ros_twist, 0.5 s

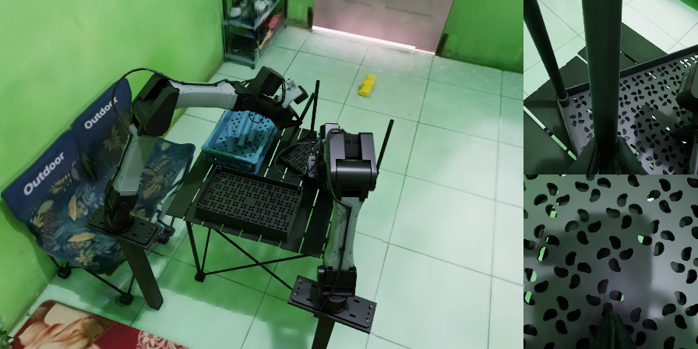R 405 -161 23, 47 18 -86, 35 -94 -1, 0. L 463 -51 157, 51 -58 -63, -70 -71 9, 11. Camera -497 -318 1034, 61 25 -75, 37 -93 0

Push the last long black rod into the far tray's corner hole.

right_twist: {linear: {x: 0.000, y: 0.000, z: 0.000}, angular: {x: 0.00, y: 0.00, z: 0.00}}
right_gripper: {position: 0.000}
left_twist: {linear: {x: -0.048, y: 0.030, z: 0.011}, angular: {x: -0.24, y: -0.35, z: -0.01}}
left_gripper: {position: 0.000}
